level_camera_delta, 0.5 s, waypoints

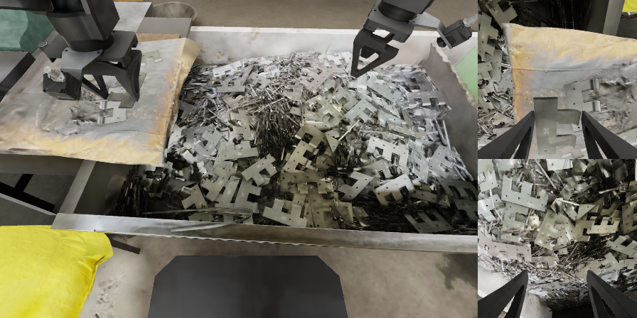R 236 257 369, -7 100 5, -52 1 -85, 65. L -208 257 285, -6 100 -2, -100 -6 2, 51. Base. Camera 503, 0 86 51, 100 0 0

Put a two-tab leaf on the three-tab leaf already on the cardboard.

R500500500500500500501 L459532505502479500486 B500500501
